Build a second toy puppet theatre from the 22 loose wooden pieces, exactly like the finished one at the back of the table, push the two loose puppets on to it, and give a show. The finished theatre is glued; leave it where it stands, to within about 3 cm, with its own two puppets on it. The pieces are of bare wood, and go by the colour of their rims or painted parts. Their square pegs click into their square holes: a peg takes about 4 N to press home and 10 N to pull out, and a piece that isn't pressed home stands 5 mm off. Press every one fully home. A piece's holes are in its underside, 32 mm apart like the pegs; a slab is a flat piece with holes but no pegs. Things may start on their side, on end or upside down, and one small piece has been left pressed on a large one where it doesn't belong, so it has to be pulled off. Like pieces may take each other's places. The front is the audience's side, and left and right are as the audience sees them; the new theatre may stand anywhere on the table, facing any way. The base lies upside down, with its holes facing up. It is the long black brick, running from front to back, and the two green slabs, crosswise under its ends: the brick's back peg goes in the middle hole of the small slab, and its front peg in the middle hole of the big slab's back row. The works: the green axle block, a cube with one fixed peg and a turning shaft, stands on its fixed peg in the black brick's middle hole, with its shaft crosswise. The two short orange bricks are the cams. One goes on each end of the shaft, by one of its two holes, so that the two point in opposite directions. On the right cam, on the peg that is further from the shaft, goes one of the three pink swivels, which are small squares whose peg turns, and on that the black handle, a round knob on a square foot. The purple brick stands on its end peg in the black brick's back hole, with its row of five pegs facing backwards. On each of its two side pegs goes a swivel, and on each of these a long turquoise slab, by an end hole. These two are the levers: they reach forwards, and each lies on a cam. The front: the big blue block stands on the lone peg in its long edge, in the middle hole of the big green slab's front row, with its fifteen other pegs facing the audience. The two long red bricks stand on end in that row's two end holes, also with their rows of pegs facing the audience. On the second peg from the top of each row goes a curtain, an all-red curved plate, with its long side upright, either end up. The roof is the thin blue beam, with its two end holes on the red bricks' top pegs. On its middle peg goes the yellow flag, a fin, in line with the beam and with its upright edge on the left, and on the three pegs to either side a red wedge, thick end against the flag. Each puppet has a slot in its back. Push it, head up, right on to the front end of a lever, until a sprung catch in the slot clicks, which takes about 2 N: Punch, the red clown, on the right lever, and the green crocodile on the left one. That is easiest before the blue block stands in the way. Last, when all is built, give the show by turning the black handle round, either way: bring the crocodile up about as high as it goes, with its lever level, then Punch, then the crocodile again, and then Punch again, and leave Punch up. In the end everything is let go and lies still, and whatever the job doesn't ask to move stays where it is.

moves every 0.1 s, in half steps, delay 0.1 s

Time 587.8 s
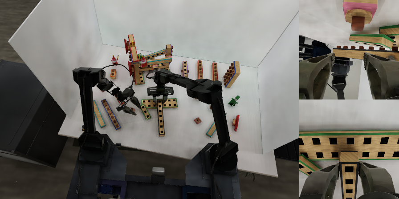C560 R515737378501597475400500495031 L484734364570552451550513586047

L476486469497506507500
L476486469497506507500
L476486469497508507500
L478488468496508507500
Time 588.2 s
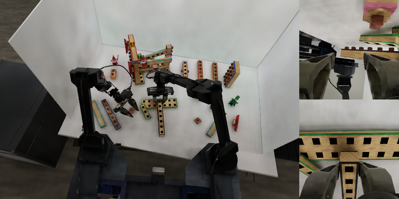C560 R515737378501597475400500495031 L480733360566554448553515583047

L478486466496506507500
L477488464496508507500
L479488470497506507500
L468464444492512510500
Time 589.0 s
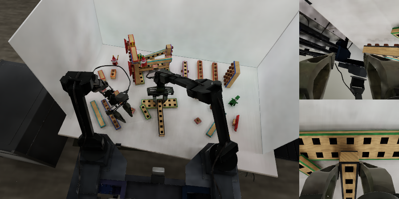C560 R515737378501597475400500495031 L473721346556557439558525577047

L575390470485496481500
L576390474485496479500
L574388474486496476500
L571386469485500473500
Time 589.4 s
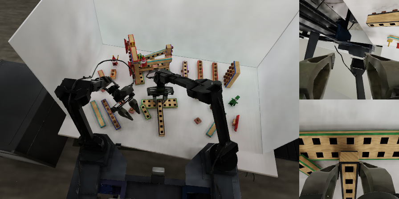C560 R515737378501597475400500495031 L485702342563546437558525577047

L566384468485502473500
L559380464485506471500
L554378457485508471500
L544378453485510471500
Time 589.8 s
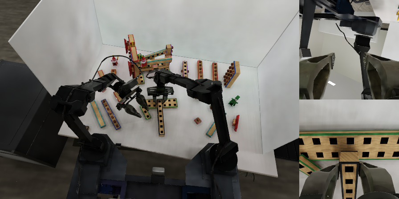C560 R515737378501597475400500495031 L496681336569529434562522575047

L537378448485512471500
L526380443485516471500
L518378438485520471500
L508384428486524475500
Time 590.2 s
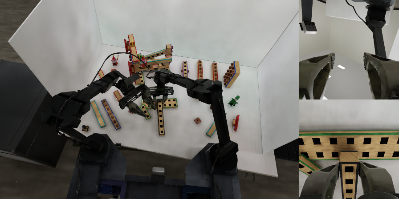C560 R515737378501597475400500495031 L501661327568511427571518568047

L501388424484526477500
L499430443491520488500
L501468467495514497500
L505494485499508502500
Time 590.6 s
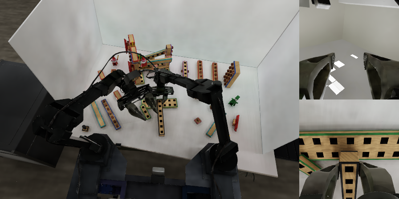C560 R515737378501597475400500495031 L502645316558499419580514558047

L506498488499506504500
L505500486499506504500
L506502488499506506500
L506502488499506506500
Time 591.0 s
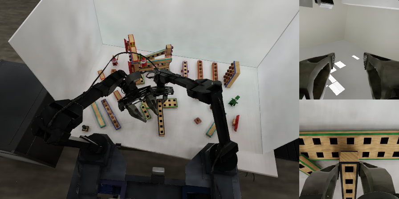C560 R514737378501597475400500495031 L502645314556500417582516555047

L505502486499506506500
L505502486499506506500
L506502488499506506500
L503502487499506506500
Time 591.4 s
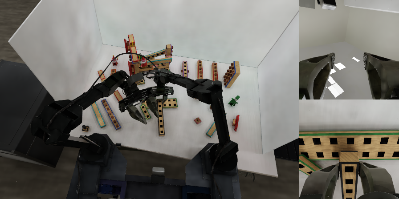C560 R514737378501597475400500495031 L502645312554501416582519554047

L504500491501506506500
L503500493
L503500497
L504500499
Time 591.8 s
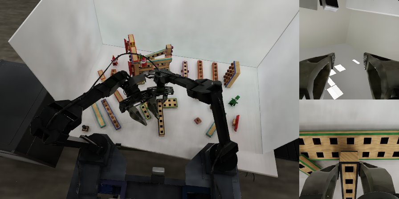C560 R514737378501597475400500495031 L502646311553503415583521552047

L504498499
L504498499
L503498497
R503502497
L503498497
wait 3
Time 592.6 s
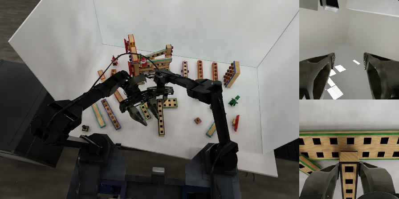C560 R514737378501597475400500495031 L503646311552504415583521552047

hold
hold
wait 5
L502514501501500506500
L506526501503500512500
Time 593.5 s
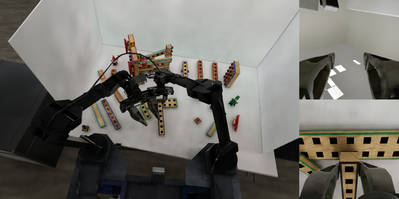C560 R515737378501597475400500495031 L503646311552504415583521551047

L506534501504500516500
L508536498504502516500
L506538499504502518500
L506532499504502516500
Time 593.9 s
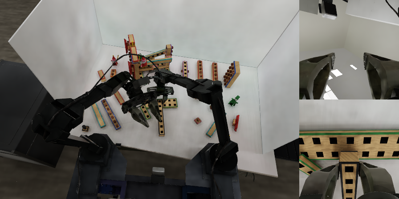C560 R515737378501597475400500495031 L504651311551510415581527552047

L504530499505500513500
L502532501505500513500
L500536502508500515500
L500540500506502517500
